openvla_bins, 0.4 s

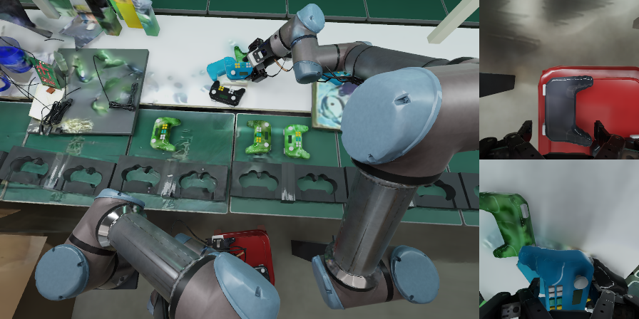R 25 -352 821, -58 11 81, 9 99 -7, 72. L -73 422 900, 0 35 94, 100 -8 3, 88. Camera 757, 0 -33 -94

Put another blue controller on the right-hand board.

128 128 128 128 128 128 93 128 127 127 128 128 128 254
